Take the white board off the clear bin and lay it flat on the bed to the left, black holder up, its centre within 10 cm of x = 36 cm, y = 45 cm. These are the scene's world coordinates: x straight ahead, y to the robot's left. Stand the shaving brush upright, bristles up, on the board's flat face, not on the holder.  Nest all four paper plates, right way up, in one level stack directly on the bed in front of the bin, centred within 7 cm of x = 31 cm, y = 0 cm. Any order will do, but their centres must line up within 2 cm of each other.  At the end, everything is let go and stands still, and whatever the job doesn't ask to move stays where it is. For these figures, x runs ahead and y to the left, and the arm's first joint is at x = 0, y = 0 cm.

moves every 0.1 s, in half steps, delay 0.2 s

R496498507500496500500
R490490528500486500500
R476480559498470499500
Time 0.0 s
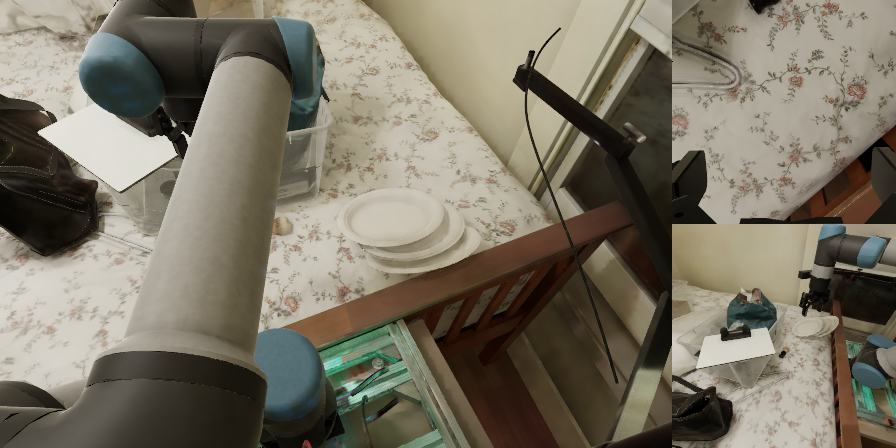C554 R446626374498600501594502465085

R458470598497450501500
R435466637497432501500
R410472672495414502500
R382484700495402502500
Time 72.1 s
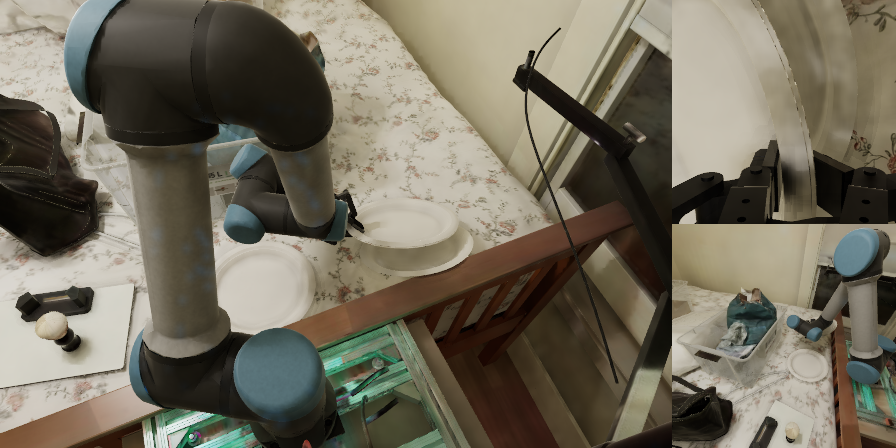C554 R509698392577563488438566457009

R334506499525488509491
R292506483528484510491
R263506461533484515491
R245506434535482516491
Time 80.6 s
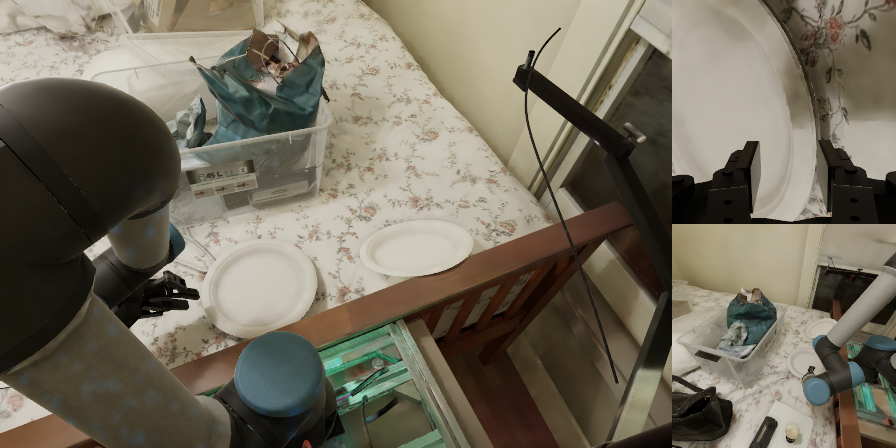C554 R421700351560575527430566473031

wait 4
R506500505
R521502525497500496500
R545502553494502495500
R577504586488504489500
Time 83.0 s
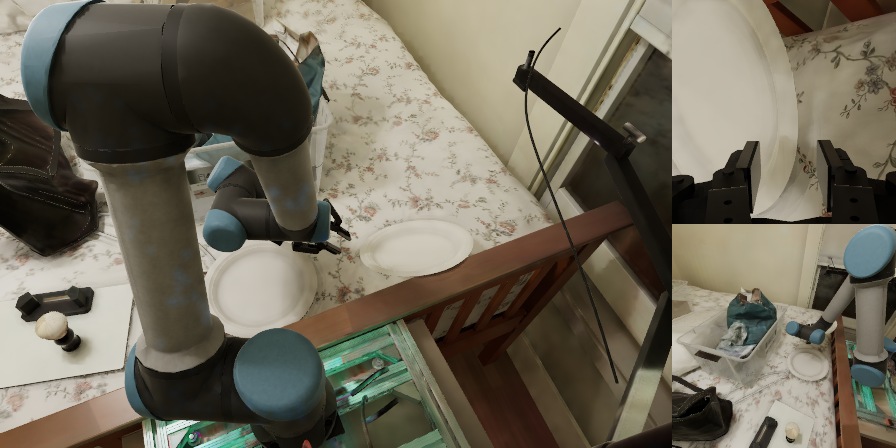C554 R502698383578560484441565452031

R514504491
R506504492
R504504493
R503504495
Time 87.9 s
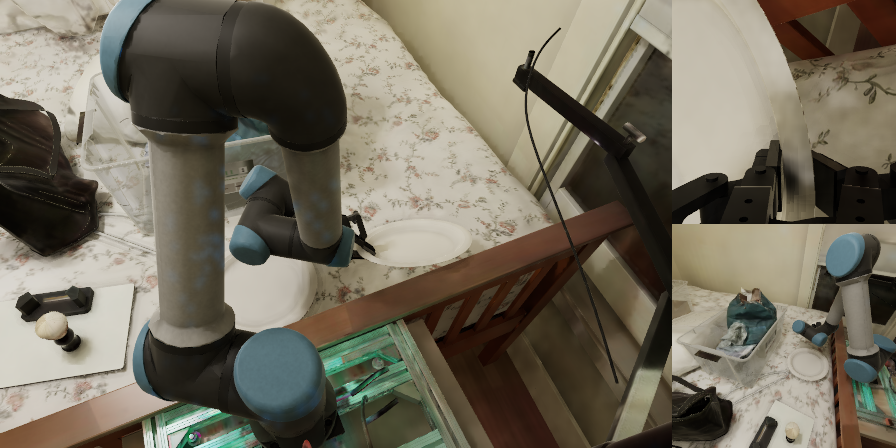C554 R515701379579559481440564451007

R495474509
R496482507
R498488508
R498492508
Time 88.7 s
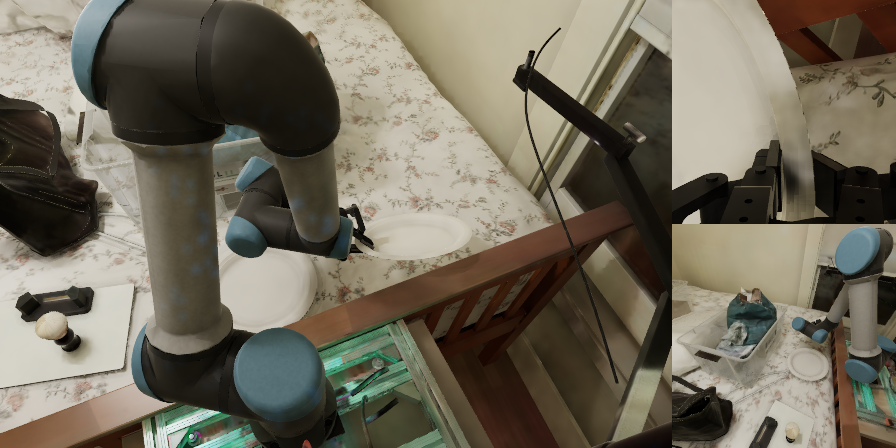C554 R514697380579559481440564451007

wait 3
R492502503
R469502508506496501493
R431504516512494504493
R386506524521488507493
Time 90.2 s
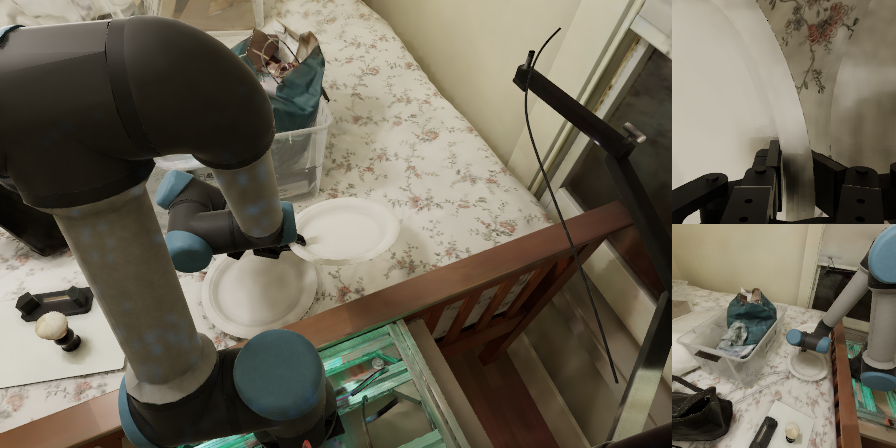C554 R471698382572569507438569462007

R292502380526488527493
R310502367523490525493
R340500366517492523493
R376500379513494518493
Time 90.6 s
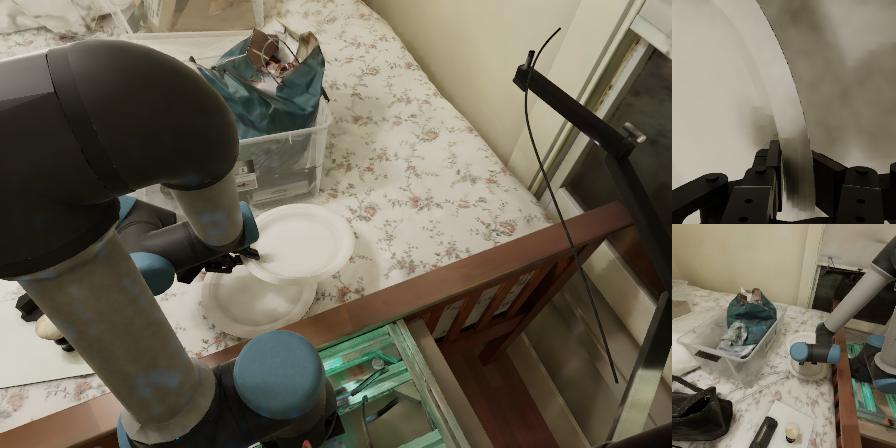C554 R446698371564575519433566466007

R415500404509496514493
R448500435504498509493
R473500461
R489502478
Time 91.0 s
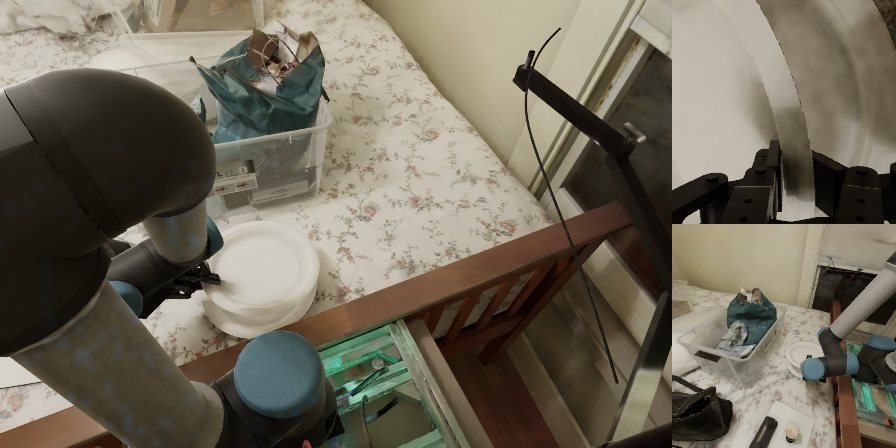C554 R432698359558578525429563468007

R498502487
R500502491
R503502495
R503502495
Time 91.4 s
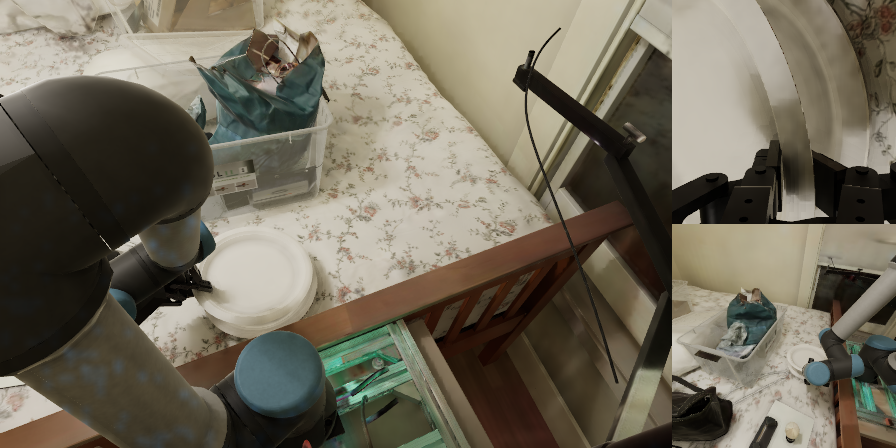C554 R429698356556579526428562469007

R502502496
hold
hold
hold
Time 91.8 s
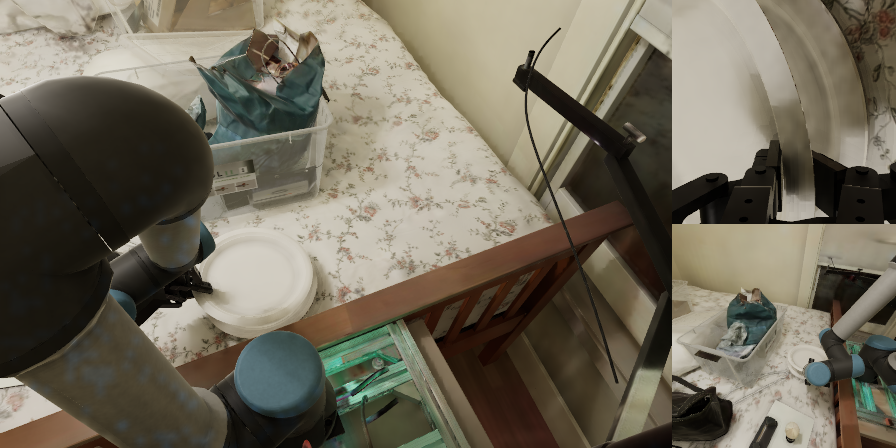C554 R430698355556579525428562468007

hold
R502506501
R502512501
R502516501
R500516500
R499516502
R499516502
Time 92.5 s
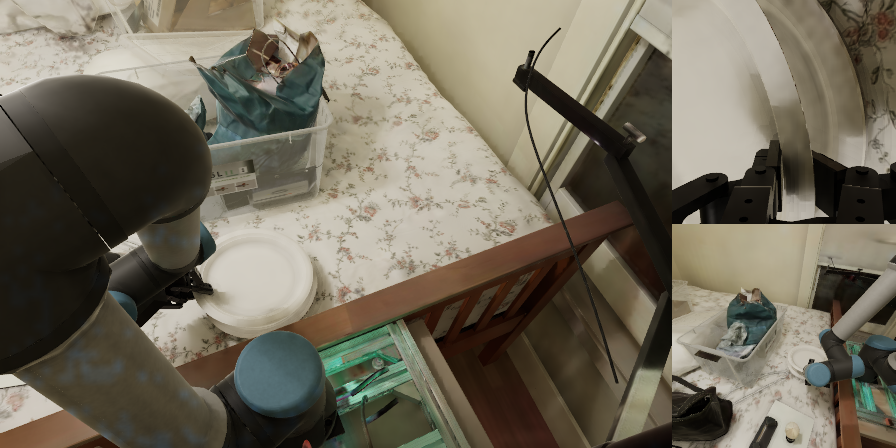C554 R430699355556579525428562468007

R499516502
R500516500
R500514500
R502514501
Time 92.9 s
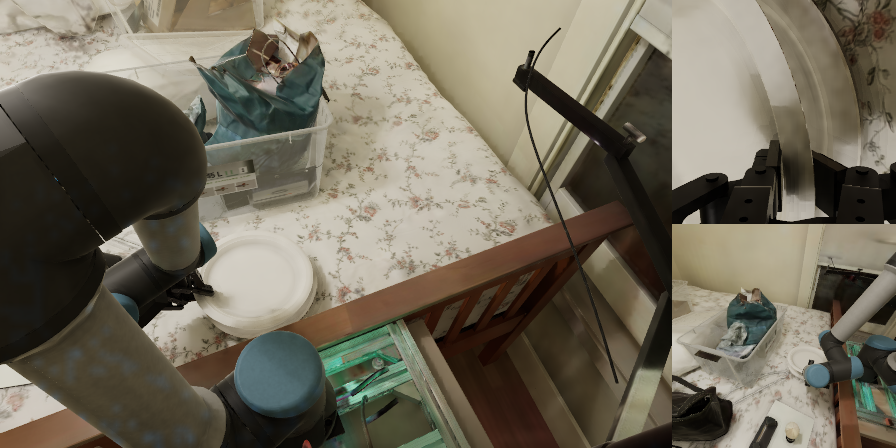C554 R430701355556579525428562468007

R502512501
R500512500
R499512502
R499510502
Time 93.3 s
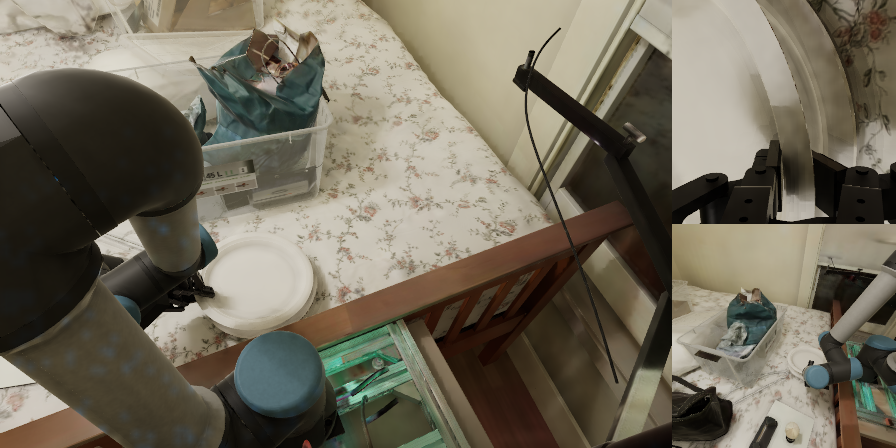C554 R430702355556579525428562468007

R499510502
R501508503
R502508501
R502510501
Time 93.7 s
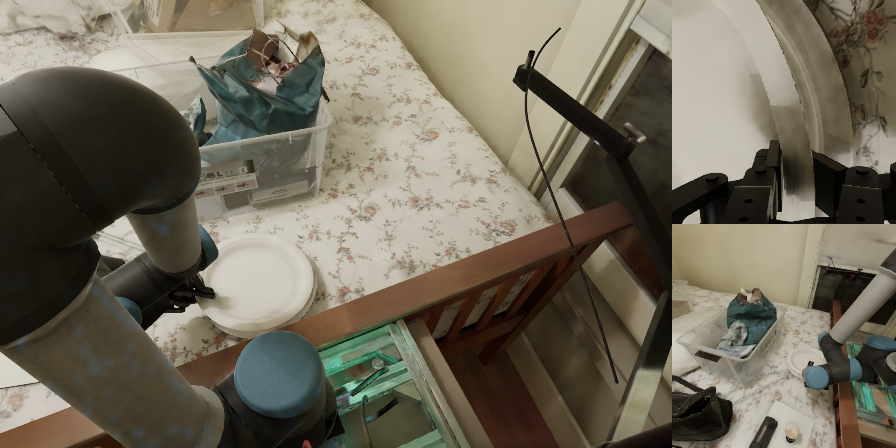C554 R430703355556579525428562468007

R502510501
R500510500
R499510502
R499508502
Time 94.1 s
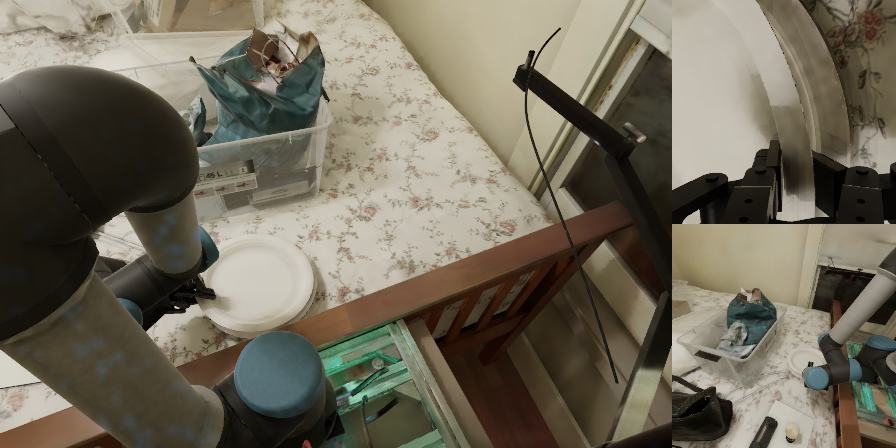C554 R430704355556579525428562468007

R499506502
R499504502
hold
hold
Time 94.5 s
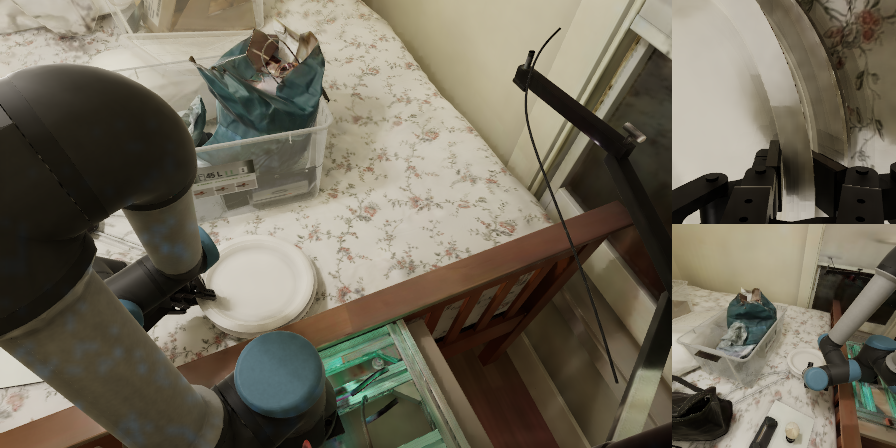C554 R430705355556579525428562468007

hold
R499500502500502500524
R499500502500502500524
R499498502500502500524
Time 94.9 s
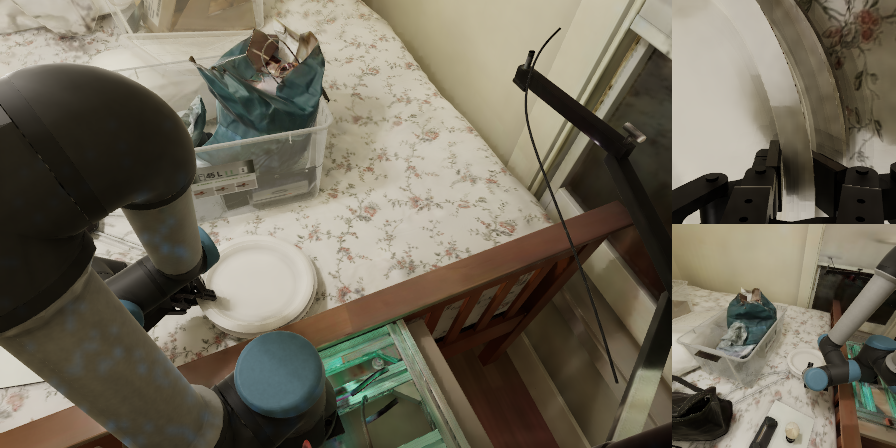C554 R430705355556579525428562468007

R502500501500500500524
R502500501500500500517
hold
hold
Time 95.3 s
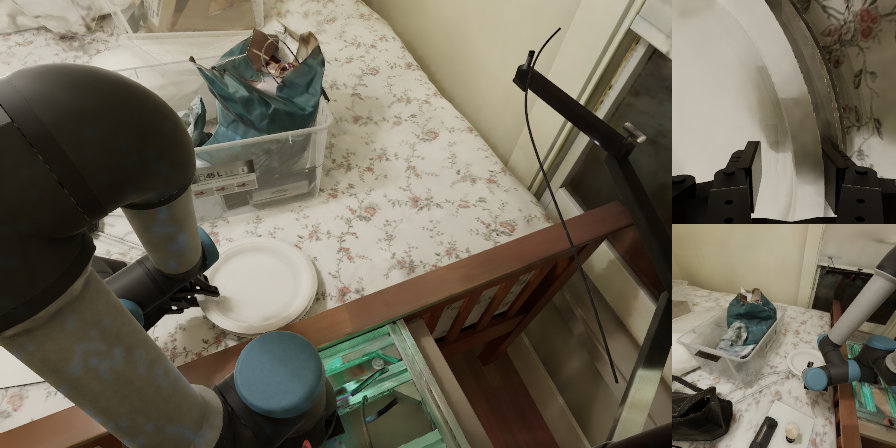C554 R430705355556579525428562469030

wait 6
R491496495
R481494490
R473492488
R464488486
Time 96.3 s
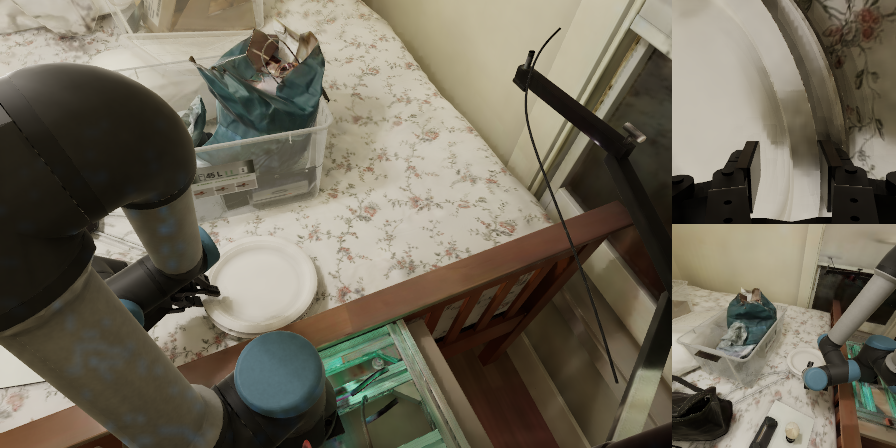C554 R430705355557579525428562469031

R464482488
R464478488
R465472489
R468468488
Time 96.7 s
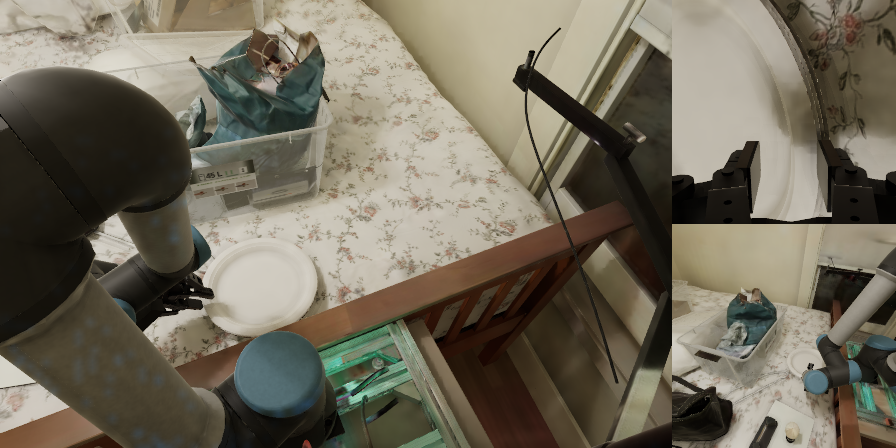C554 R426704353557578525428562469031

R472464490
R473462491
R475460491499500502508
R476458494499500502508
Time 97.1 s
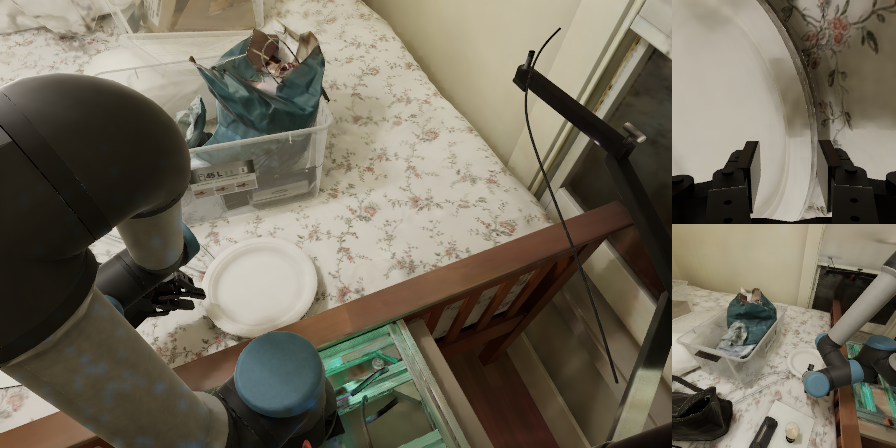C554 R423701352557578525428562469031

R478456495499500502517
R481456497499500502517
R482454495502500501521
R484454496502500501519
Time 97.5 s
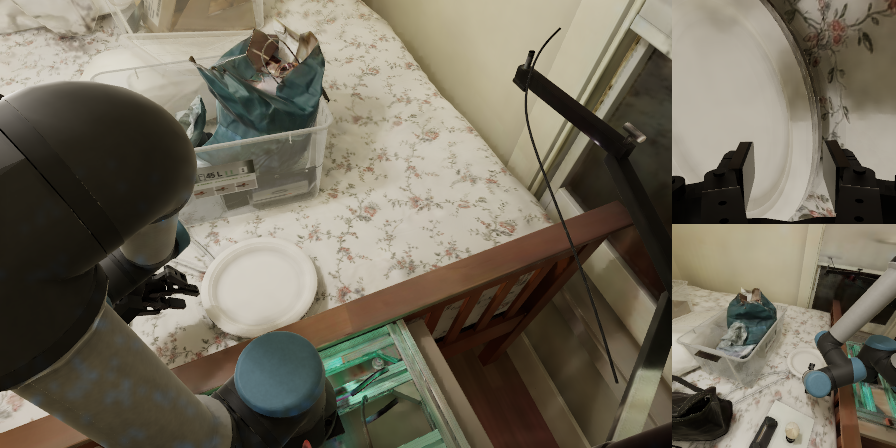C554 R421697351557579524428562468038

R484454496502500501521
R486454497502500501519
R486454497500500500521
R486454497499500502518
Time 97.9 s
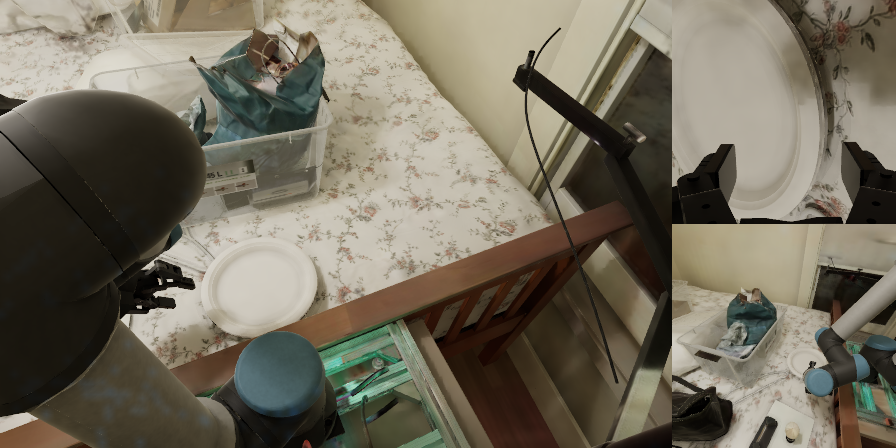C554 R420692350557579524428562468057

R486452497499500502521
R486452497501500503518
R488462496502500501511
R490474497502500501509
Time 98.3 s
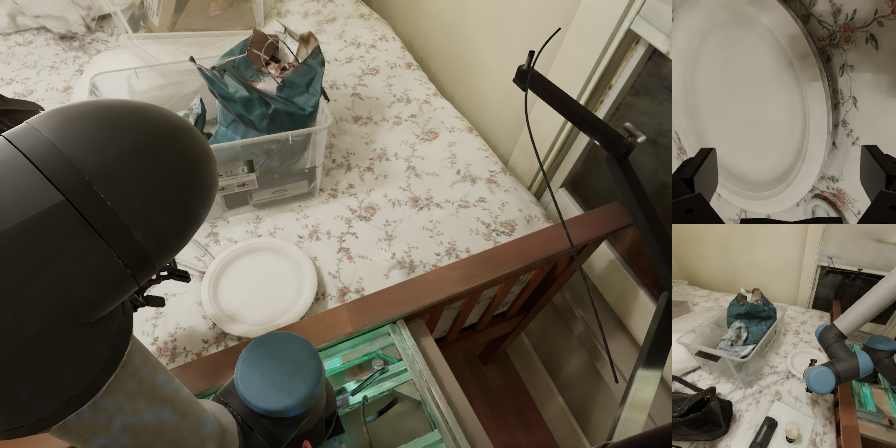C554 R419686350557579524428562468076

R492484498
R494490499
R495492502
R495494502
